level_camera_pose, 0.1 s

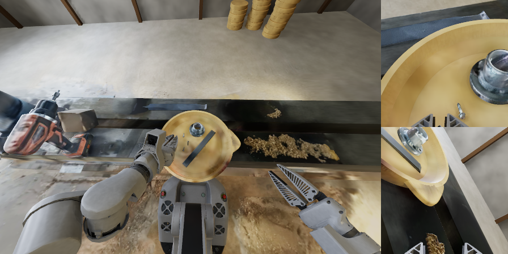R 307 454 48, -36 35 87, 42 -77 48, 33. L -86 486 194, 21 70 68, 95 0 -30, 9. Base. Camera 563, -2 89 46, 100 2 0
R577613262464535587542423548033 L479621299521570568595500470009 B500500500

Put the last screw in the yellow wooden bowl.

L483623298524570567594500466004
